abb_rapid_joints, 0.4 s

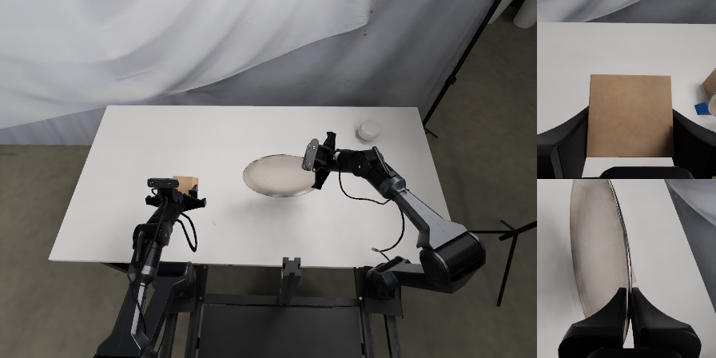R joints 34 79 -60 23 37 -65, 311 -83 255, 47 51 -72, 88 -29 38, 4. L joints -4 37 -25 -5 29 7, 229 286 229, 82 -5 -57, -6 -100 0, 59. Camera -151 15 994, 47 2 -88, 1 -100 -2
T_ROB_R: MoveAbsJ [33.8,79.2,-60.4,22.6,37.1,-65.0], vmax, fine, tool0;
T_ROB_R: g_MoveTo 4.1;
T_ROB_L: MoveAbsJ [-3.9,36.8,-24.8,-5.3,28.9,6.7], vmax, fine, tool0;
T_ROB_L: g_MoveTo 59.4;

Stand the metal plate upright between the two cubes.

T_ROB_R: MoveAbsJ [33.1,80.3,-60.6,23.7,35.6,-66.7], vmax, fine, tool0;
T_ROB_R: g_MoveTo 0.0;
T_ROB_L: MoveAbsJ [-6.6,37.9,-25.2,-2.8,29.1,2.2], vmax, fine, tool0;
T_ROB_L: g_MoveTo 41.3;
